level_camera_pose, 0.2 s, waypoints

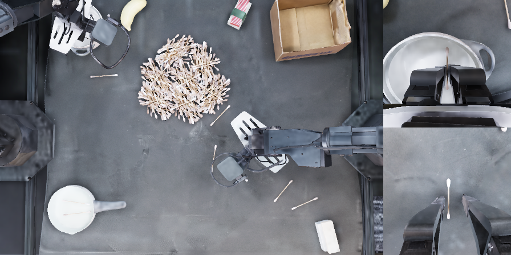R 150 842 9, -1 100 1, -65 -2 76, 22. L -291 833 279, -2 100 -4, -37 -4 -93, 1. Camera 858, -1 100 5, 100 1 0
R538710252499600501435498576022 L427708320498600496463496407001

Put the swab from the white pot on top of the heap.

L429695321500600499462499407000
